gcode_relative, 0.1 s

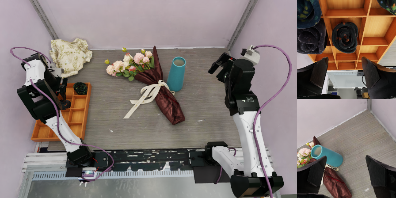R 309 -325 342, 93 -22 -28, -31 -90 -32, 86. L 309 486 109, 0 -1 -100, 2 -100 1, 69. Camera -184 -7 953, 49 0 -87, -1 -100 -1

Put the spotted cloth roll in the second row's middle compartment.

T2 G91 G1 X-0.3 Y0.3 Z-0.4
